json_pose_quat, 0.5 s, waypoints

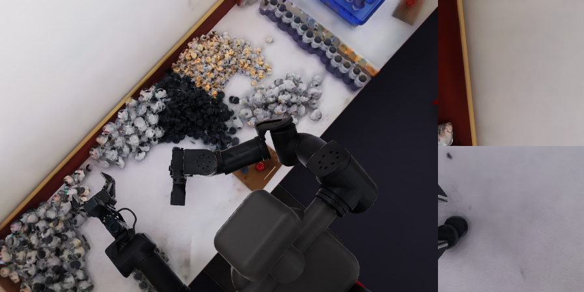R 362 -7 39, 0 0 -100, 79 61 0, 41. L 567 238 168, 96 -13 -24, -15 -99 -3, 107. Camera 175 7 1433, 11 -12 -99, -74 -67 0
{"right": {"position": [0.362, -0.007, 0.039], "rotation": [0.002, 0.441, 0.898, 0.001], "gripper": 0.041}, "left": {"position": [0.567, 0.238, 0.168], "rotation": [0.033, 0.786, -0.067, 0.614], "gripper": 0.107}}

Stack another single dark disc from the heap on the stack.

{"right": {"position": [0.378, 0.007, 0.031], "rotation": [0.002, 0.452, 0.892, 0.001], "gripper": 0.042}}
